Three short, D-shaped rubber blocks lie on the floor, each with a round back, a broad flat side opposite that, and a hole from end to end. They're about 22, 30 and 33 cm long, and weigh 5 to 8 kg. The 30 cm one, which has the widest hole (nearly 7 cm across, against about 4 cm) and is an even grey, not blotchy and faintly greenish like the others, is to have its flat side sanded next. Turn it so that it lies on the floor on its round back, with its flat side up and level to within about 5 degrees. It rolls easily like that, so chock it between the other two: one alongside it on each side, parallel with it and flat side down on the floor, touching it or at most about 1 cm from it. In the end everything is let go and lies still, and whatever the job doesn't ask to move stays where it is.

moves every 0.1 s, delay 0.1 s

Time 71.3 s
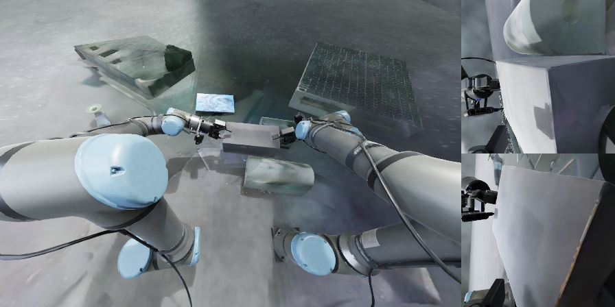C562 R560646348412548493546587517088 L507647359592536487465593512088

R500500500 L500500500500500500500
R491492502 L494495502
R489486503 L496495504
R491489503 L497494503
R487483503 L497492506
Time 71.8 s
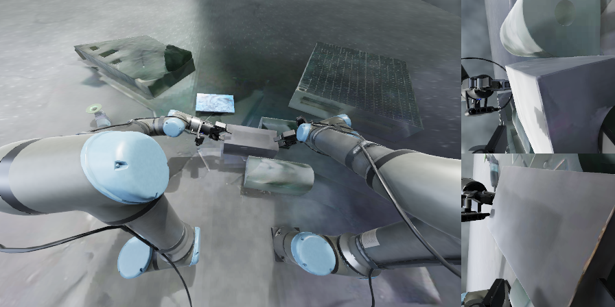C562 R563651347412548495547587517088 L506650358592537487465593511088

R481478505 L497488506
R484483503 L494482506
R485487502 L496479506
R485488502 L498481507
R498499500 L498474507502500497500
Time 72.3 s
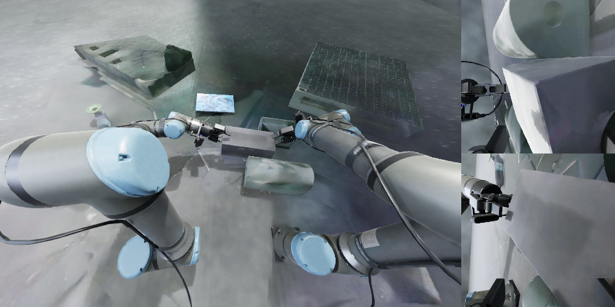C562 R558645348412547493546587517088 L505655357592538486464592511088

R501502499 L492471508503499498500
R501502499 L493470510503499497500
R501502499 L494472511504498497500
R500502500 L494461512504498496500
R500502500 L492453511504498497500
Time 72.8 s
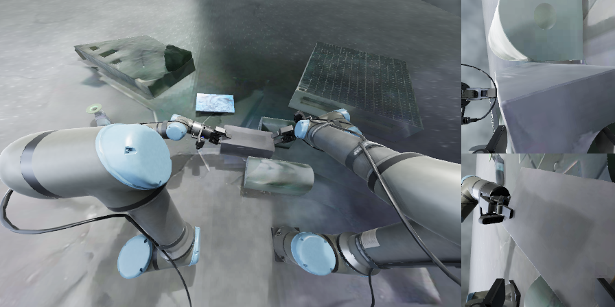C562 R558644348412547493546587517088 L505659356591539484463592510087

L493454513504497496500
L492446516505497495500
L499498503
hold
L501498501
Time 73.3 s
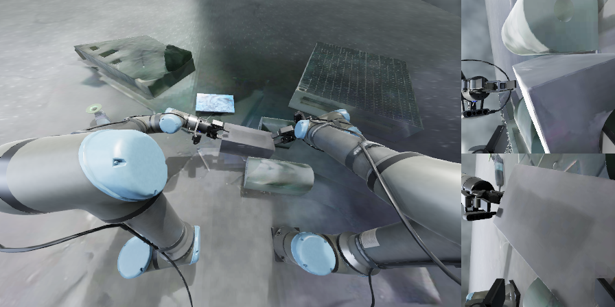C562 R558645348412548493546587517088 L503648359592536487465593512088

L501498501
L501498501
R504502499501501500500 L499502502
R508503499501502501500 L497505502
R511510499500504501500 L493513502
R511514500499505502500 L491518502
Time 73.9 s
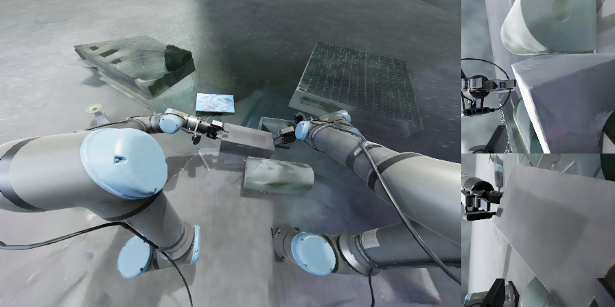C562 R560646348412547495546587517088 L502650359592536487466593512088

R507522501498507502500 L490521502
R504525502499508503500 L491520503
R498528502499509502500 L494515502
R496528502499508502500 L496511502
R491522502499507502500 L498506500
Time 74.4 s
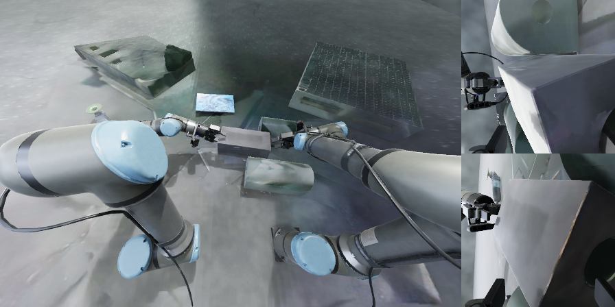C562 R562656349411545504545589511088 L499658360592536487466593512088

R489516503499505502500 L498506499
R485509502 L500508500497500501500
R483506502 L501509502494500501500
R481504502 L504509506487499501500
R482503502 L506507508483499501500
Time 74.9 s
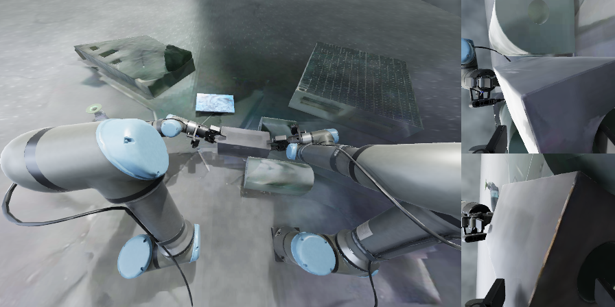C562 R556662350410543509544590507088 L499661360592536485465593508087

R483503502 L507505509481499502500
R484502502 L507504508483499502500
R488502501 L505503505488499501500
R491502501 L504503504492499501500
R496501500 L501501502496500500500
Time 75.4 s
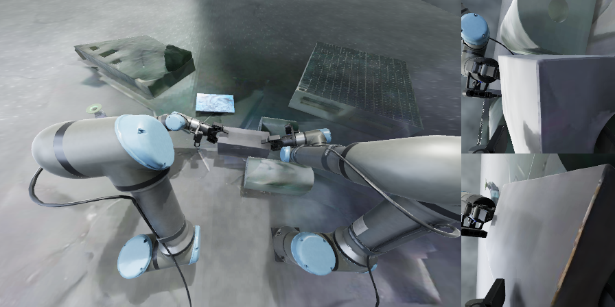C562 R549663351410543509544590507088 L501662364592534479463592485087

R498501500 L501501501
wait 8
R500499500 L501499500
R500498501 L502497501
R499496502 L503494502
R499494503501499501500 L503491503501500500500
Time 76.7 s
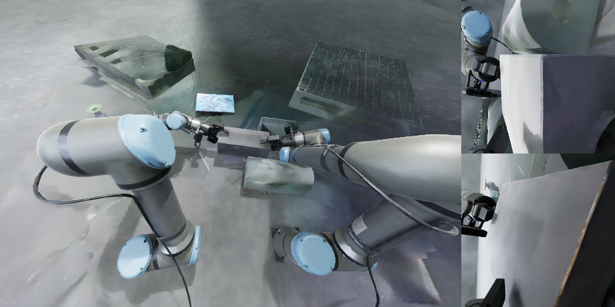C562 R548663351410543509544590507088 L502662364592533478463591482087

R499492503 L503491503
R498491502 L502491502
R499491501502500500500 L502492501502500500500
R500490501504500500500 L502491500504500499500
R503491498507499500500 L505490499507500499500
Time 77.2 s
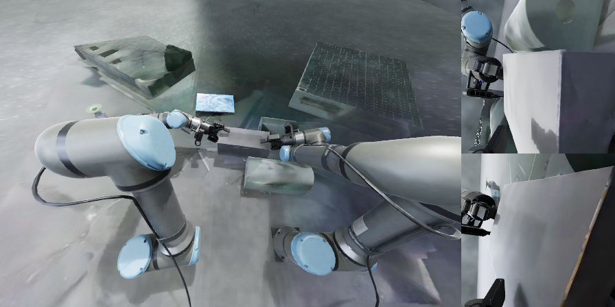C562 R548662352410543508544590508088 L503660364591534478462591484087

R505492496508498500500 L507490497509500498500
R511494494510498499500 L513491496511500498500
R515496493510498499500 L517493494511500498500
R521497492510498498500 L523494493511500498500
R523497493510497499500 L525494493510499498500
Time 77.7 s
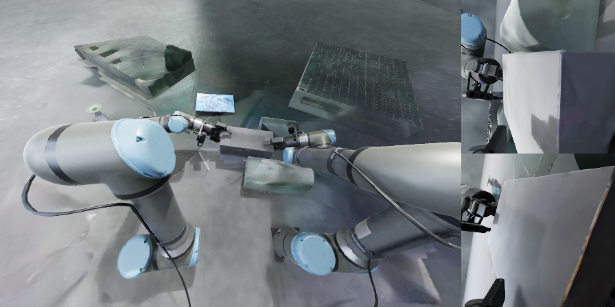C562 R553661349411544511545587519088 L507659362592535481464593497087

R527497494508498499500 L529493494508499498500
R528497495506498500500 L530493495506499498500
R527495497503500500500 L529493497503500499500
R525494499 L527493498
R520495500 L522494498
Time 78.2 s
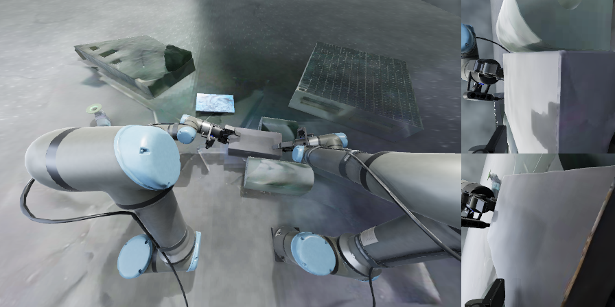C562 R565662345411545512546585526088 L519658359592535485465594505087

R516495502 L518495499
R508495502 L510495500
R503494503 L505495501
R499495503 L502495501
R499495503 L501495501
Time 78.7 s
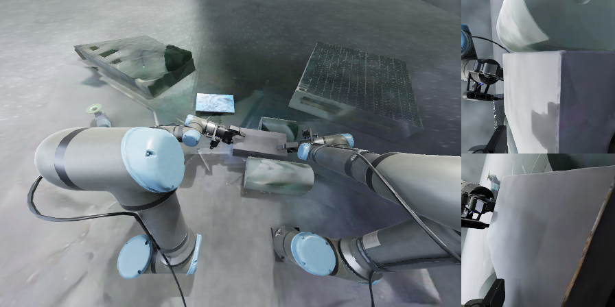C562 R570662344412545513547584526088 L525658358592535485465594505088

R499495503 L501495502
R499495503 L501495501
R499495503 L501495502
R499495503 L501495502
R499495503 L501495502
R499495503 L501495502
R499495503 L501495502
R499495503 L501495502
R499495503 L501495502
R503495502 L505495501
R507496502 L509495501
R516496501 L518495500
R500500500500500500500 L500500500500500500500
R500500500 L500500500
R494498501 L496499499
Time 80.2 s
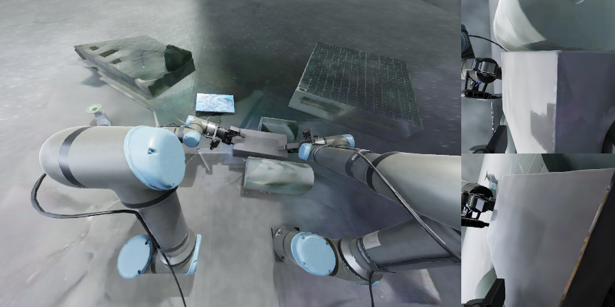C562 R572663344412546513547584526088 L525660358592536485464593504087

R493497501 L495498499
R494498501 L495499502
R493498502 L500498501
R492498501 L500498501
R497497501
